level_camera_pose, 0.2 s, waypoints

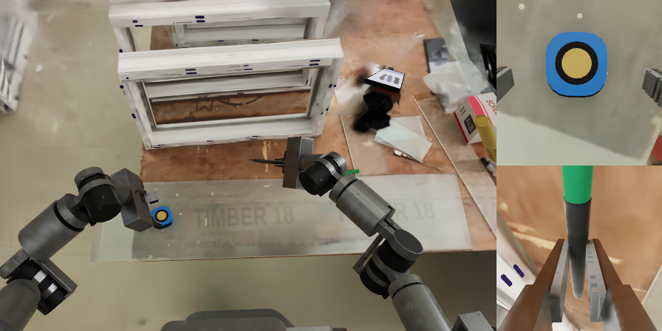R 105 1219 622, -42 80 42, -11 42 -90, 10. L -248 1156 440, 29 95 11, 36 0 -93, 78. Camera 1249, 1 89 45, 100 -1 0
R526805406458580542489542410010 L438789360529595511536500407078

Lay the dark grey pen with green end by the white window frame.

R526806406458580542490542410000
